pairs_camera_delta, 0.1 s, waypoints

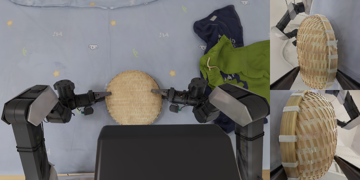R 92 14 704, -94 -16 29, -25 -24 -94, 84. L -125 26 708, 94 -17 31, -26 28 93, 75. Camera 750, 0 -29 -96

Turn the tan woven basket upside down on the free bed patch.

R: position x=-1 y=+3 z=+3 rotation rx=-1.2 ry=+0.3 rz=-0.1 grip=-5 | L: position x=+0 y=-4 z=-2 rotation rx=+0.9 ry=-0.4 rz=-0.2 grip=-2
